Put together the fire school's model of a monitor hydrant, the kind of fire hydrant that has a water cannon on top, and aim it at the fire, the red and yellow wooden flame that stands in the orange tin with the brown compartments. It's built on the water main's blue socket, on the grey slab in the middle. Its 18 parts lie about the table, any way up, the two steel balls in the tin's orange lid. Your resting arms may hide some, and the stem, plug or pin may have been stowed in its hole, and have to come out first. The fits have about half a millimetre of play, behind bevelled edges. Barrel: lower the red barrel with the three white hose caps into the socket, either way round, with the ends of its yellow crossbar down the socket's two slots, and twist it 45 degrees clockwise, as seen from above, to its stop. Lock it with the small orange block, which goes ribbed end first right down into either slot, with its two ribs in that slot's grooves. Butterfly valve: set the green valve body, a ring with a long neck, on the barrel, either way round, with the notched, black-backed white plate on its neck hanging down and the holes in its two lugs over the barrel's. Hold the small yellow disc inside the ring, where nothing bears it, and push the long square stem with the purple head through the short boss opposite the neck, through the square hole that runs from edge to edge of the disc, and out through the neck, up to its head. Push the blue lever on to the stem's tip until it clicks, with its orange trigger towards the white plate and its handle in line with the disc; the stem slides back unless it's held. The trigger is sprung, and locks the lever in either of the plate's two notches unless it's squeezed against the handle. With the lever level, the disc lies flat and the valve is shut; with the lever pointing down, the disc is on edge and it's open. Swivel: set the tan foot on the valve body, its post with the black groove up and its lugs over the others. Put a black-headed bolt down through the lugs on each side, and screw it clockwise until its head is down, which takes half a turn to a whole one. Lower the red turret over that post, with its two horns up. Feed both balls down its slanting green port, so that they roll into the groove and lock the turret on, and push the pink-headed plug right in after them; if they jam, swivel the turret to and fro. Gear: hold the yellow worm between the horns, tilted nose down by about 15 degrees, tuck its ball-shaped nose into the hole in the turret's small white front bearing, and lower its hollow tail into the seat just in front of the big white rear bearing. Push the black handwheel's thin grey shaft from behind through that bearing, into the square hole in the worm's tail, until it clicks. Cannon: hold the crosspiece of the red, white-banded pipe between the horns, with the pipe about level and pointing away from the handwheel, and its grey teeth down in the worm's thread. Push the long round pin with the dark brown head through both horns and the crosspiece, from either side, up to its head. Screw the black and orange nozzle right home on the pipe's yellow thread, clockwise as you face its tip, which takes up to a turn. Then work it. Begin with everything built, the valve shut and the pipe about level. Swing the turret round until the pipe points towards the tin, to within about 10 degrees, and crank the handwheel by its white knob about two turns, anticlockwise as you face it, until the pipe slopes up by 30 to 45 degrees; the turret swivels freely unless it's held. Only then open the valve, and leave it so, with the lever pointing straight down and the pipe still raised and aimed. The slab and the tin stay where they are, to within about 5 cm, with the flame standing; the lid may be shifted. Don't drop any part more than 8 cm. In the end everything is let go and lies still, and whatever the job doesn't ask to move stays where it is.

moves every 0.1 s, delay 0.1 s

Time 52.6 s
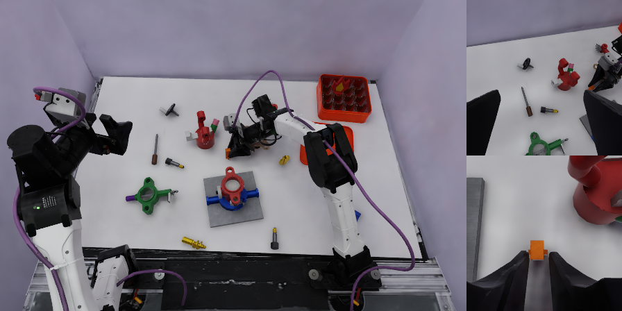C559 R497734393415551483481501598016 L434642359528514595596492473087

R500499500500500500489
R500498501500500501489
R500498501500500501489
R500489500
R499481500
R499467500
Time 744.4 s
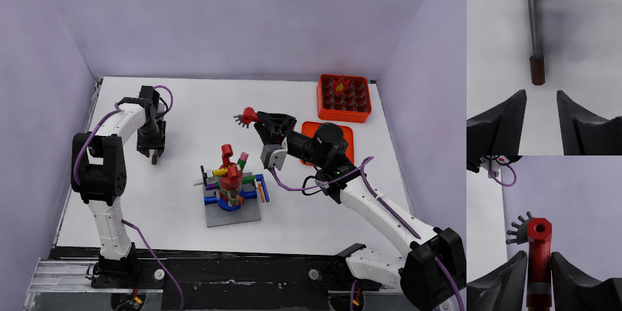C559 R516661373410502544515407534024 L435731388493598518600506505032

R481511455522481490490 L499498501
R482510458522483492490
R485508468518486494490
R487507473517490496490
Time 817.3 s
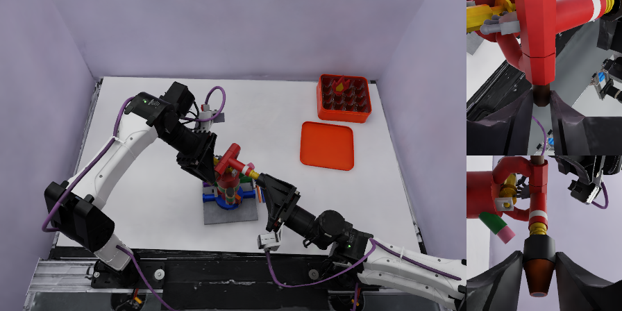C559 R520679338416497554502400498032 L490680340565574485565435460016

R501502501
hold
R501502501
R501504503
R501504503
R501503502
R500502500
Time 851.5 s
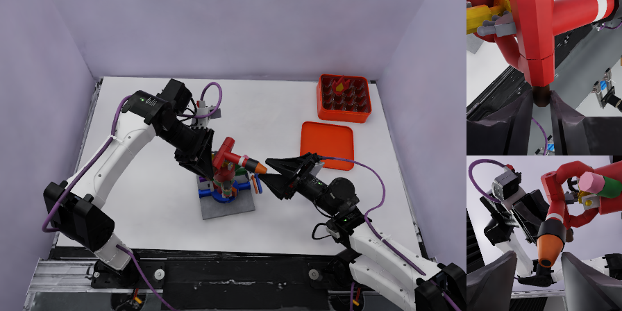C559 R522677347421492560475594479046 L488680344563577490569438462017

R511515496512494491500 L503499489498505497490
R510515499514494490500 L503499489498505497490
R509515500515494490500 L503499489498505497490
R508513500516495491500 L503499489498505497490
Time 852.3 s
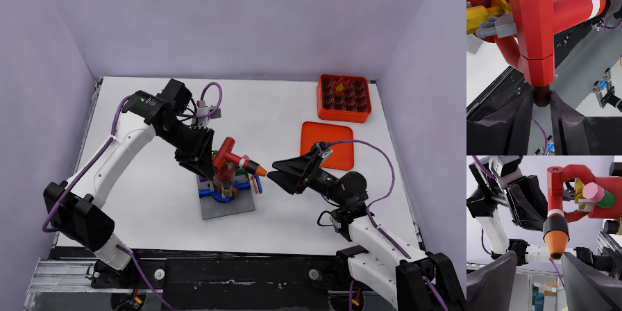C559 R527678347414487549487599503046 L489680344564577490569438462017

R504504503521495492500 L503499489498505497490
R503503505521495492500 L503499489498505497490
R502505507520496491500 L503499489498505497490
R502505507520497491500 L503499489498505497490
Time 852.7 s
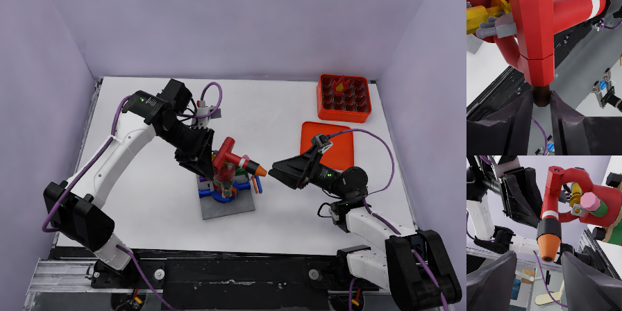C559 R527679349410485540494597522046 L489680344564576490569438462017

R502505506515499493500 L503499489498505497490
R500507506511499494500 L503499489498505497490
R498507506507499495500 L503499489498505497490
R496507507506499496500 L503499489498505497490
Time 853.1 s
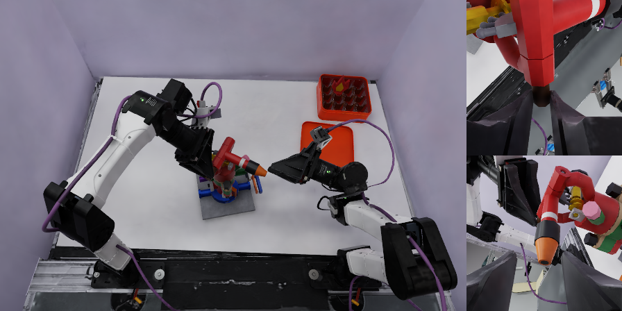C559 R527679350408484534497593537046 L489680344564576490569438462017

R497507507504499496500 L503499489498505497490
R498508505502500497500 L503499489498505498490
R500507503 L503499489498505498490
R501507502 L503499489498505498490
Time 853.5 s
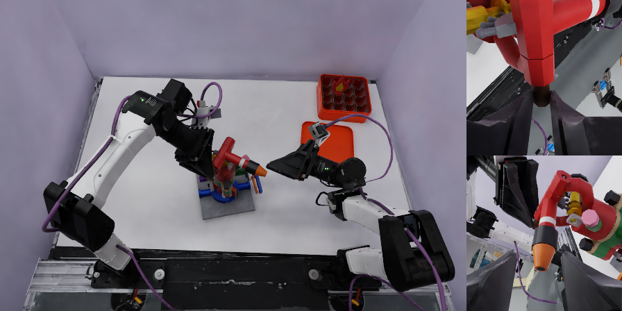C559 R525679352407483532499589545046 L489680344564576490569438462017

R501508503497501499500 L503499489498505498490
R501508503497501499500 L503499489498505497490
R501508503496501499500 L503499489498505498490
R501506502497501499500 L503499489498505498490
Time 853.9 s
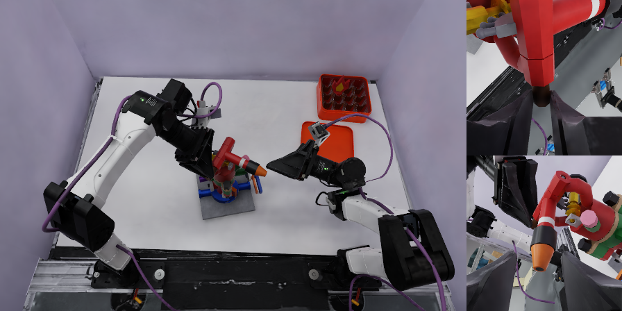C559 R525679352407484532500589545046 L489680344564576490569438462017

R501505501 L503499489498505498490
R501504501 L503499489498505498490
R501503501 L503499489498505498490
R501503500 L503499489498505498490
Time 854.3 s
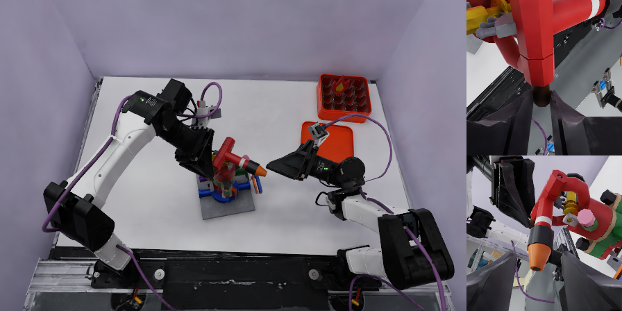C559 R525680352406485532500590544046 L489680344564576490569438462017

R501502500 L503499489498505498490
L503499489498505498490
L503499489498505497490
R497501501504507500500 L503499489498505498490
R493501502509514499500 L503499489498505498490
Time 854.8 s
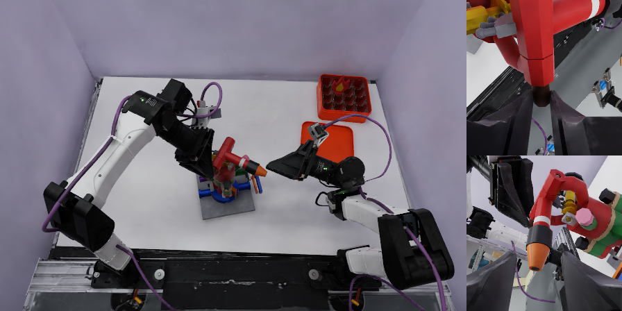C559 R525680352406485532501590543046 L489680344564576490569438462017

R489500501510513499500 L503499489498505498490
R487497502509510500500 L503499489498505498490
R489498505505507500500 L503499489498505498490
R492501506502506500500 L503499489498505498490
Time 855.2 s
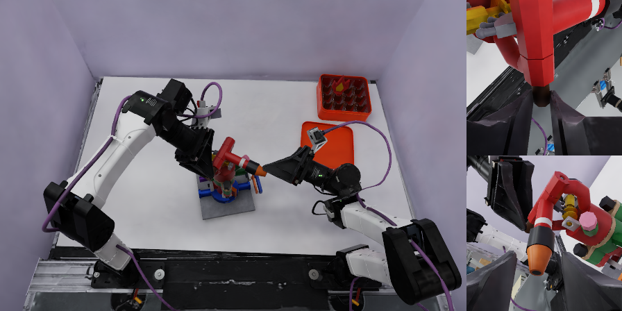C559 R522680350409483538505586550046 L489680344564576490569438462017

R492502504501503500500 L503499489498505498490
R492501503 L503499489498505498490
R490501502 L503499489498505498490
R490500501500500500500 L503499489498505498490
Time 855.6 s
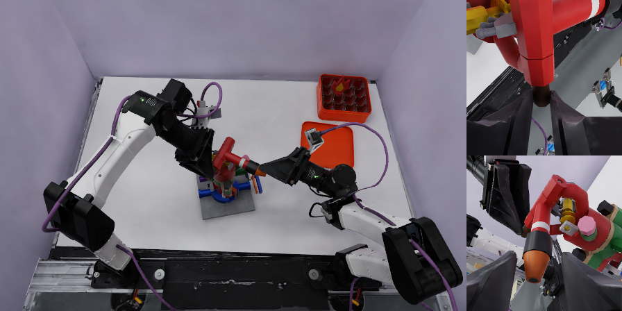C559 R520681351410483540507585551046 L489680344564576490569438462017

R492499502 L503499489498505498490
R495498502 L503499489498505498490
R497496503 L503499489498505498490
R497496503 L502499489498505498490
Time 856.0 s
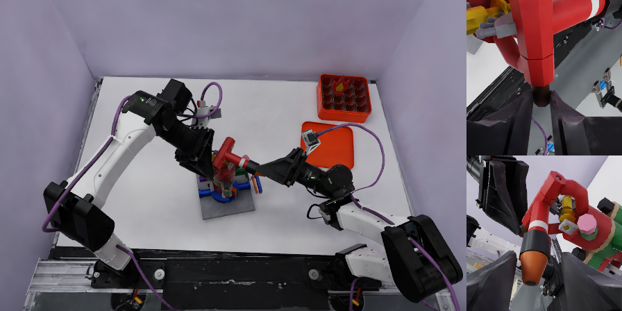C559 R518682351410484540507586551046 L489680344564576490569438462017

R497495502 L502499489498505498490
R497495502 L503499489498505498490
R498495502 L503499489498505498490
R498495502 L503499489498505498490
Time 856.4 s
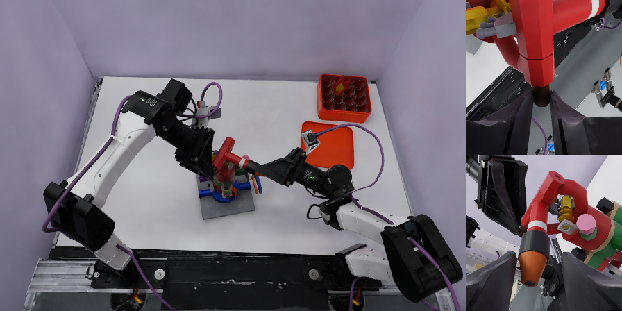C559 R518682351410484541508586550046 L489680344564576490569438462017

R499495502 L502499489498505498490
R500496501 L502499489498505498490
R500497500 L502499489498505498490
R500498499 L502499489498505498490
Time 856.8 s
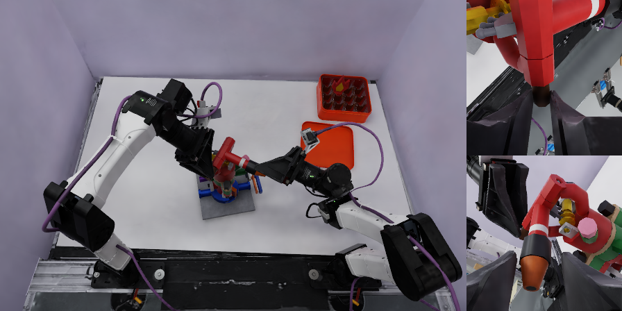C559 R518681352410484541507586551046 L489680344564576490569438462017

L502499489498505498490
R500498499 L502499489498505498490
L502499489498505498490
L502499489498505498490
L502499489498505498490
R500499499501500500495 L502499489498505498490
R500499500501500500495 L502499489498505498490
R500499500500500500492 L502499489498505498490
R500499500500500500492 L502499489498505498490
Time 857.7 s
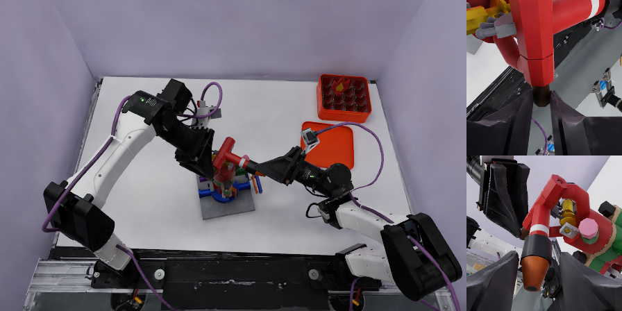C559 R517681351410483541507586551041 L489680344564576490569438462017

R500499500500500500492 L502499489498505498490
R500501500499500500492 L503499489498505498490
R501502500499500500492 L502499489498505498490
R501502500499500500495 L502499489498505498490
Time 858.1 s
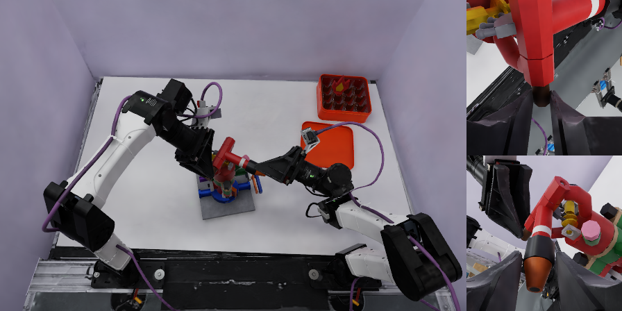C559 R517680351410483540507585552034 L489680344564576490568438462017

R500502500499500500495 L502499489498505498490
R500503500494499501506 L502499489498505498490
R500504500489499502500 L502499489498505498490
R500505501484499502500 L502499489498505498490
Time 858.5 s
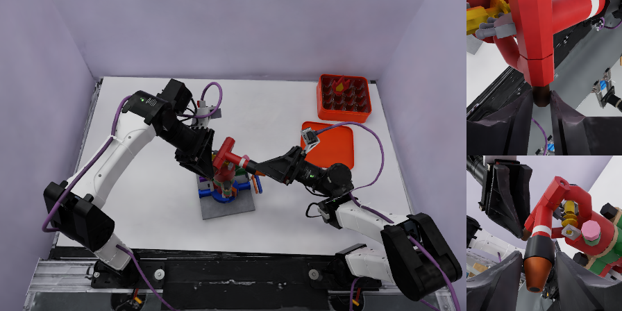C559 R517680351410483540507585552034 L489680344564576490568438462017

R500506501480499503500 L502499489498505498490
R500507501476499504500 L502499489498505498490
R500507500473498505500 L502499489498505498490
R500506500471498505500 L502499489498505498490
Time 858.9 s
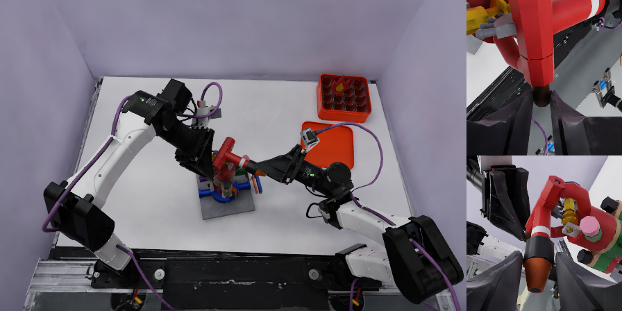C559 R518681352411485543504591541033 L489680344564576490568438462017

R500506499470498505500 L502499489498505498490
R500505500470498505500 L502499489498505498490
R500505500468498506500 L502499489498505498490
R499504499471498506500 L502500489498505498490
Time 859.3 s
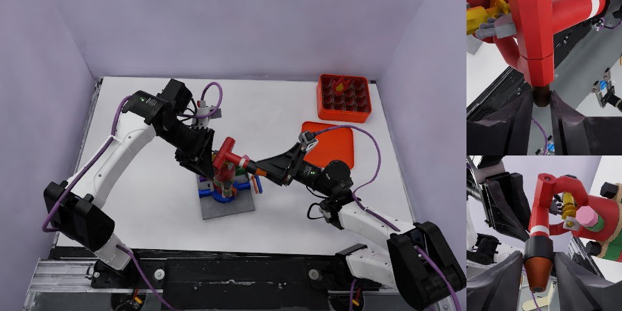C559 R518681352411490545501597523033 L489680344564576490568438462017

R499502499473498506500 L502500489498504498490
R499502499480498505500 L502499489498504498490
R499503498484498504500 L502500489498505498490
R499503498488498503500 L502500489498505498490
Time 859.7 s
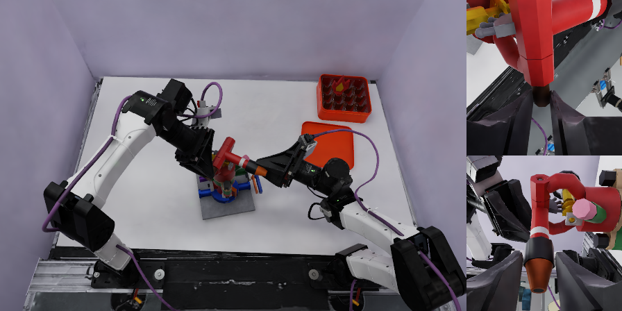C559 R518681352411495546497600505033 L489680344564576490568438462017

R499503498490498502500 L502499489498504498490
R499503498492498502500 L502499489498504498490
R499502498494498501500 L502499489498504498490
R499501498496498501500 L502500489498504498490
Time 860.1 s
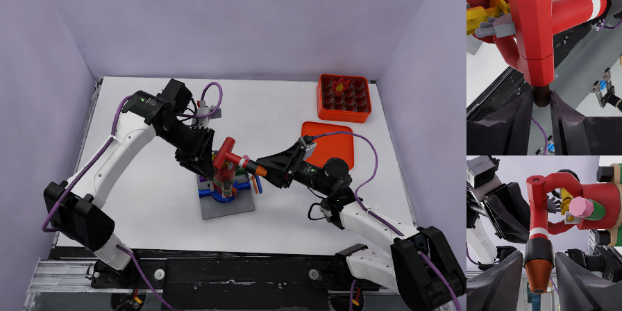C559 R518682352412497546495600497032 L489680344564576490568438462017

R499501498 L502500489498504498490
R499500498 L502500489498504498490
R499500498501498499506 L502500489498504498490
R499500498 L502500489498504498490
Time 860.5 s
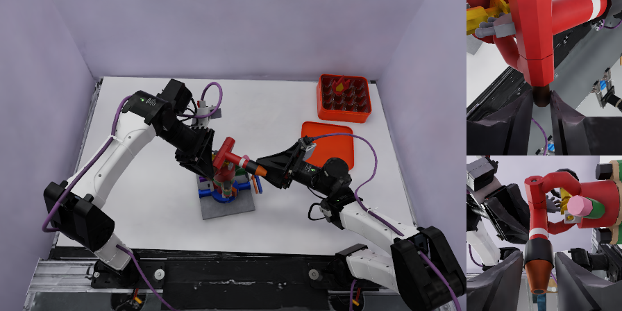C559 R518682352412498547494600494032 L489680344564576490568438462017

R499500498 L502499489498504498490
L502500489498504498490
L502500489498504498490
L502500489498504498490
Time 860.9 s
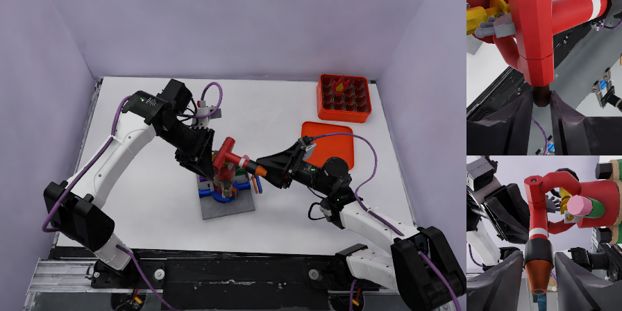C559 R518682352411498546494600493032 L489680344564576490568438462017

R499500498501499500514 L502499489498504498490
R499500498501499500511 L502499489498504498490
R500500499501500500508 L502499489498504498490
R501500502 L502499489498504498490
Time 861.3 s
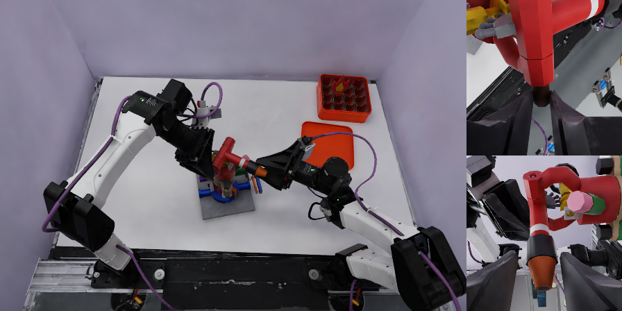C559 R517682351410498544495600493043 L489680344564576490568438462017

R501500504501503500500 L502500489498504498490
R501500504501503500500 L502499489498504498490
R508500500502501500500 L502499489498504498490
R514500496502499500500 L502500489498504498490
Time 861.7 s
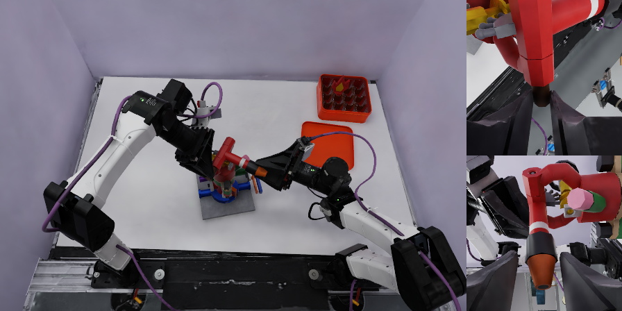C559 R517682350410498543495600494043 L489680344564576490568438462017

R522498495508500499500 L502499489498504498490
R527498495512500498500 L502499489498504498490
R521501494510500498500 L502499489498504498490
R516503493514499497500 L502500489498504498490
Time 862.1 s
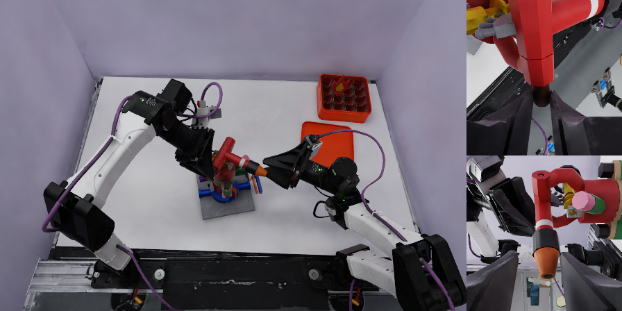C559 R523680351410495544495600501043 L489680344564576490568438462017

R512505493516499496500 L502499489498504498490
R511505494519500496500 L502499489498504498490
R511504496521501495500 L502500489498504498490
R509505497521501495500 L502499489498504498490
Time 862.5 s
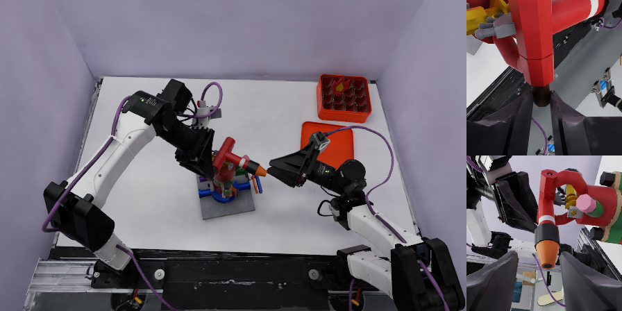C559 R526679351410492543498599514043 L489680344564576490568438462017

R507506497520501495500 L502500489498504498490
R506506498519502495500 L502500489498504498490
R505506498519502495500 L502499489498504498490
R505505499519503496500 L502499489498504498490
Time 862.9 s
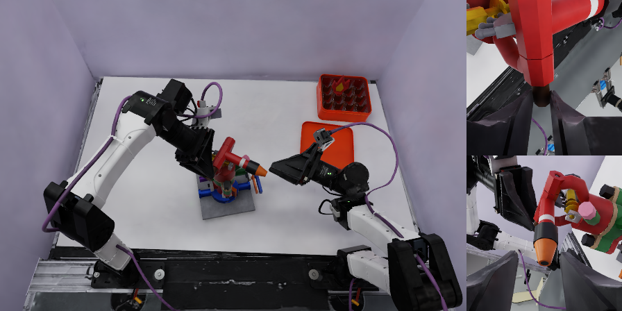C559 R527679350410487541501594534043 L489680344564576490568438462017

R504506500519503496500 L502499489498504498490
R503507501518504496500 L502500489498504498490
R503505502519505495500 L502499489498504498490
R500505500516504496500 L502500489498504498490
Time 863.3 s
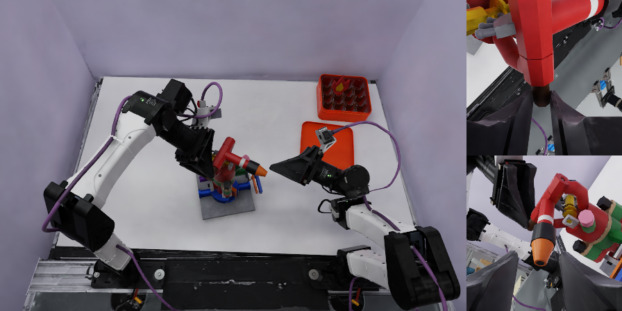C559 R527679350409482538505586551043 L489680344564576490568438462017

R498506500512503497500 L502500489498504498490
R495508499508502498500 L502499489498504498490
R496509499505502498500 L502499489498504498490
R499507500502503499500 L502500489498504498490
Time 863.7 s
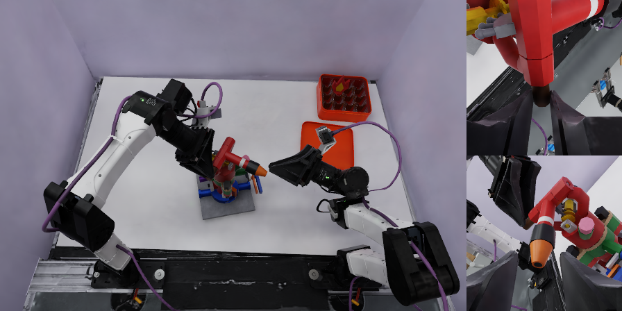C559 R527679350409480536508577564043 L489680344564576490568438462017

R501507502500503500500 L502499489498504498490
R502507502498503500500 L502499489498504498490
R502507502498503500500 L502500489498504498490
R502507502497503500500 L502500489498504498490
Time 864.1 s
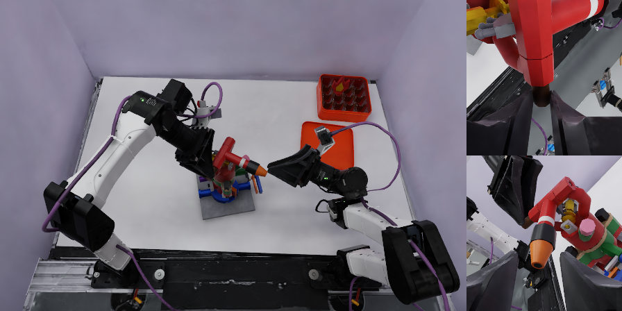C559 R526679350409479535509574567043 L489680344564576490568437462017

R502506501497503500500 L502499489498504498490
R501504501498502501500 L502500489498504498490
R501502501 L502500489498504498490
L502500489498504498490
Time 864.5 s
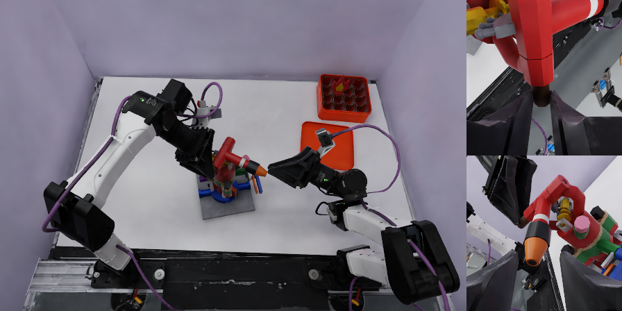C559 R526681350409480537510575565043 L489680344564576490568437462017

L502500489498504498490
L502499489498504498490
L502500489498504498490
L502499489498504498490
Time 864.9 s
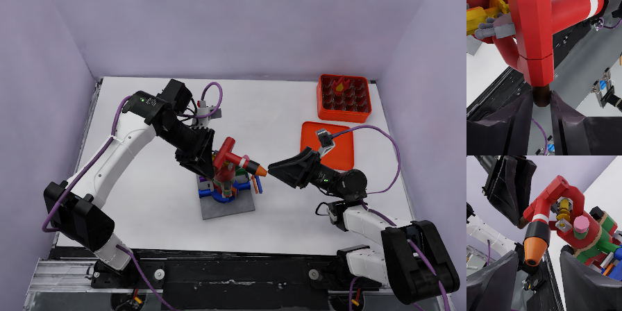C559 R526680350410479538510575566043 L489680344564576490568437462017

L502500489498504498490
L502500489498504498490
L502500489498504498490
L502500489498504498490
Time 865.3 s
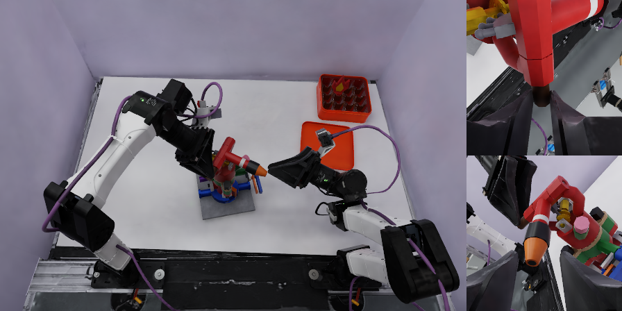C559 R526680350410479538510575566043 L489680344564576490568437462017

R499501501495501501500 L502500489498504498490
R498501502490502502500 L502500489498504498490
R498502504486503504500 L502500489498504498490
R497503505484503505500 L502499489498504498490
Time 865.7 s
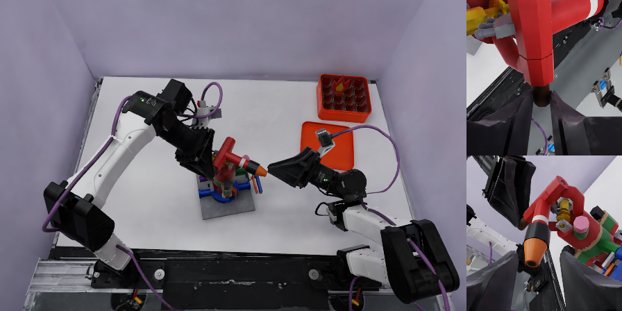C559 R526681350410480539510577563043 L489680344564576490568437462017

R496502505482504506500 L502500489498504498490
R495503504481504506500 L502500489498504498490
R493502503483504506500 L502500489498504498490
R491500503486504505500 L501500489498504498490
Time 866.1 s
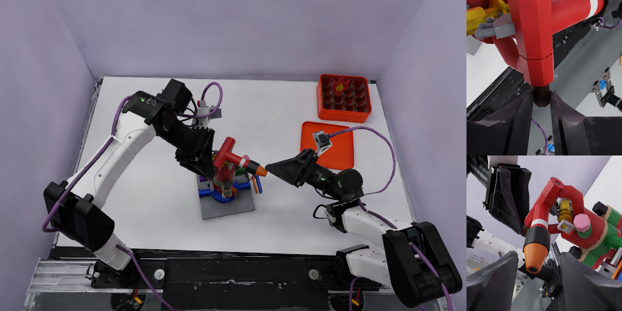C559 R524681351412481544507586550043 L489680344564576490568437462017

R488500504491503503500 L501500489498504498490
R487500505494503502500 L501500489498504498490
R488498505497502501500 L501500489498504498490
R490497506 L501500489498504498490
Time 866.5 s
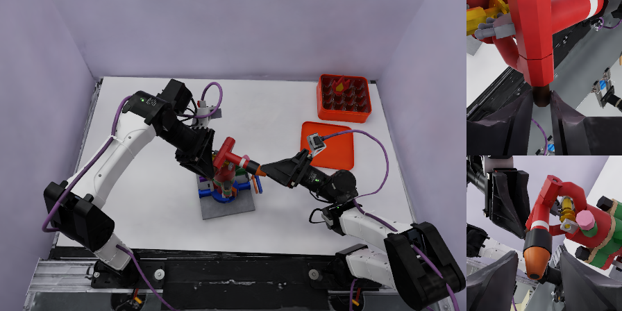C559 R521681351413482546505590543043 L489680344564576490568437462017

R491496506 L501500489498504498490
R490493506 L501500489498504498490
R489494505501500500500 L501499489498504498490
R489494505 L502500489498504498490
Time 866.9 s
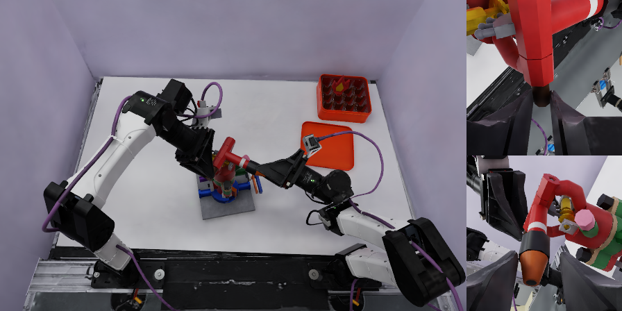C559 R518683351414484547504592539043 L489680344564576490568437462017

R492494505 L502499489498504498490
R494494504 L501500489498504498490
R496493504 L502500489498504498490
R497494504 L501500489498504499490
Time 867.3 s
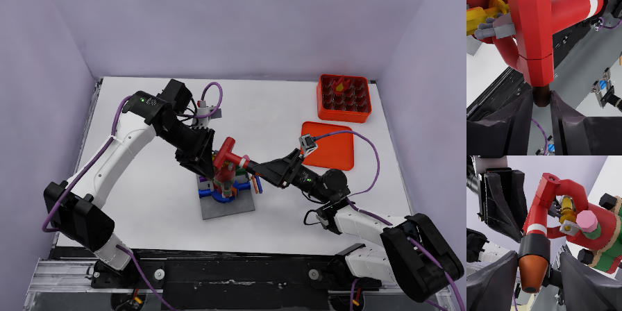C559 R516683351413484547504592539043 L489680344564576490568437462017

R497494504 L501499489498504498490
R497494504 L501500489498504499490
R498494503 L501500489498504499490
R499496501 L501499489498504498490
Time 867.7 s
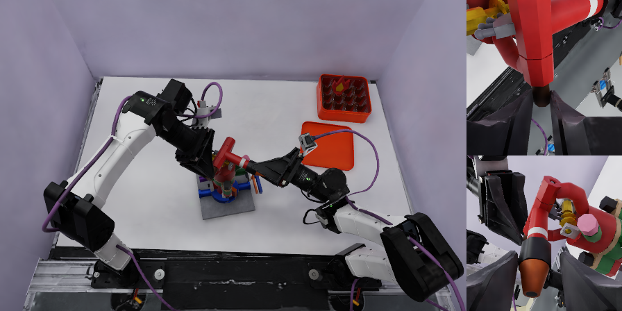C559 R516682352414484548504592539043 L489680344564576490568437462017

L501500489498504499490
L501500489498504499490
L501499489498504498490
R500498499 L501500489498504498490
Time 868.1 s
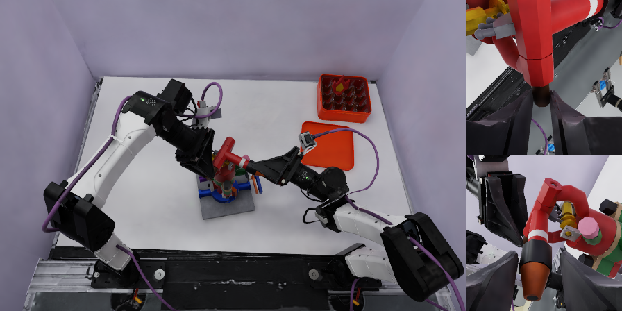C559 R515682352414484548505591540043 L489680344564576490568437462017

R500498499 L501500489498504499490
R500498499 L501499489498504499490
R500498499 L501500489498504499490
R500498499 L501500489498504499490
R500498499 L501500489498504498490
R500498499 L501500489498504499490
R500498500500499500495 L501499489498504499490
R500498500500499500495 L501500489498504499490
R500499500500499500492 L501500489498504499490
R500501499499499500492 L501500489498504499490
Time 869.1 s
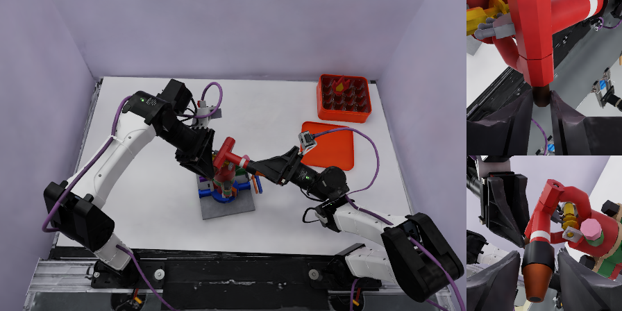C559 R515681352414483547505591541038 L489680344564576490568437462017

R501502500499499500492 L501500489498504499490
R501502500499500500492 L501500489498504499490
R501501500499500500495 L501500489498504499490
R500501499499499500495 L501500489498504499490
